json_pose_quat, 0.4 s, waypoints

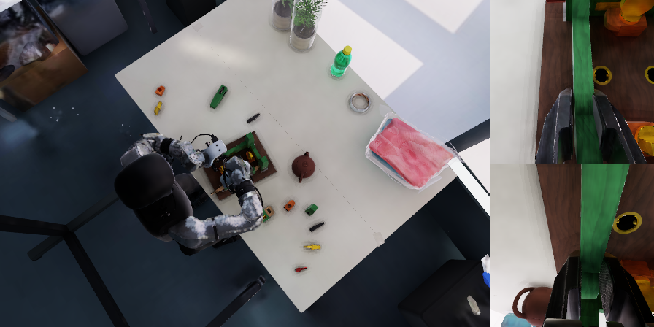R 292 -57 34, 29 -10 -95, 13 99 -6, 14. L 262 55 35, 71 -11 -70, -16 -99 0, 14. Camera 107 -282 1257, 15 21 -97, 79 -61 -1
{"right": {"position": [0.292, -0.057, 0.034], "rotation": [0.149, 0.059, 0.986, -0.040], "gripper": 0.014}, "left": {"position": [0.262, 0.055, 0.035], "rotation": [0.030, 0.918, -0.075, 0.389], "gripper": 0.014}}

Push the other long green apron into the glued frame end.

{"right": {"position": [0.295, -0.057, 0.034], "rotation": [0.155, 0.074, 0.985, -0.015], "gripper": 0.000}, "left": {"position": [0.261, 0.055, 0.035], "rotation": [0.031, 0.918, -0.078, 0.389], "gripper": 0.000}}
